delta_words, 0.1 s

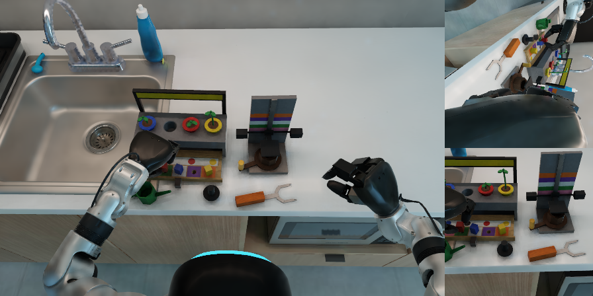R 204 599 280, -79 54 30, -47 -84 28, 22, tips -43 70 120, -38 98 115, -61 44 48. L -156 675 358, 15 99 3, 68 -13 72, 21, tips 38 73 122, 39 99 116, 60 45 47. Camera 722, -2 86 51, 100 2 0

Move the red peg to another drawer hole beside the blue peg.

R right 0 tipaway 0 open 5t500500500i500499500 L left 1 up 2 away 2 tipaway 0 close 15i500501500
